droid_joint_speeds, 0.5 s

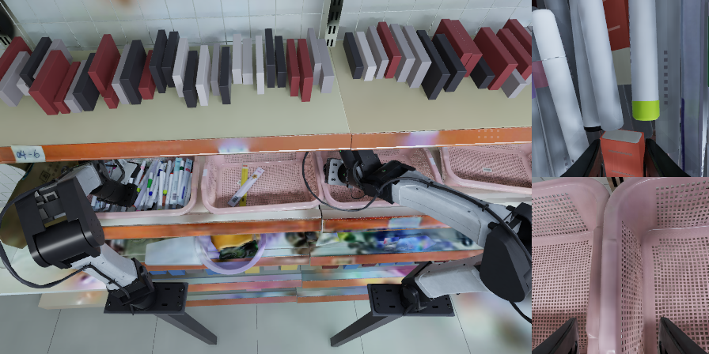R joints 36 78 53 -23 12 32, 321 -160 144, 65 21 -73, 8 -97 -22, 47. L joints 25 89 48 -35 11 35, 286 451 32, 30 -7 -95, -19 -98 1, 26. Camera -178 20 867, 55 1 -84, 1 -100 -1

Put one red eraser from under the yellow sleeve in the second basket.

[0.00, 0.00, 0.00, 0.00, 0.00, 0.00, 0.53, 0.00, 0.01, -0.02, 0.02, 0.02, 0.04, 0.73]
